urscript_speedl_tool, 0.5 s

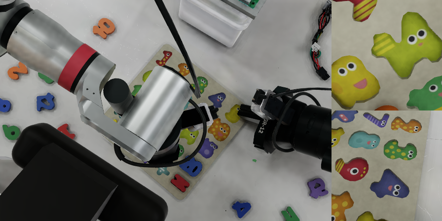R 159 807 143, -74 57 35, 42 0 91, 0. L -20 808 96, 1 100 0, 33 0 -94, 39. Camera 826, 0 98 18, 100 0 0

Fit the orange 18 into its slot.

speedl(in_tool([0.000, 0.000, 0.000, 0.00, 0.00, 0.00]), a=5) # right
rq_move(255) # right
speedl(in_tool([0.002, 0.001, -0.001, 0.00, 0.00, 0.00]), a=5) # left
rq_move(95) # left
